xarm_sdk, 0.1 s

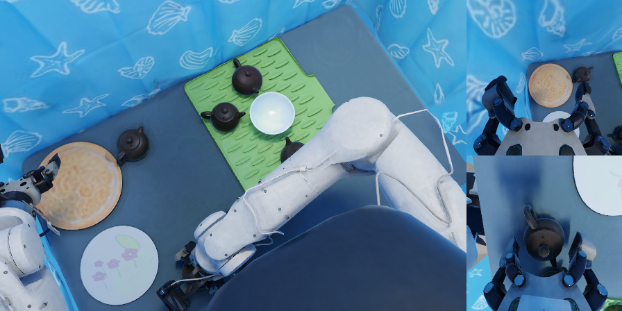R 221 102 24, -7 37 -93, 98 20 0, 104. L 560 293 223, 76 -12 -64, -15 -99 0, 120. Camera 193 21 1029, 23 -13 -97, -49 -87 0
right.set_servo_cartesian([221.0, 101.9, 24.1, 179.7, -22.0, 101.8])
right.set_gripper_position(732)
left.set_servo_cartesian([559.8, 292.9, 223.4, -180.0, -50.3, -8.8])
left.set_gripper_position(850)

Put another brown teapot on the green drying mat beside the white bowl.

right.set_servo_cartesian([219.3, 102.1, 20.2, 180.2, -22.1, 102.0])
right.set_gripper_position(439)
left.set_servo_cartesian([559.5, 292.9, 223.5, -179.9, -50.3, -8.8])
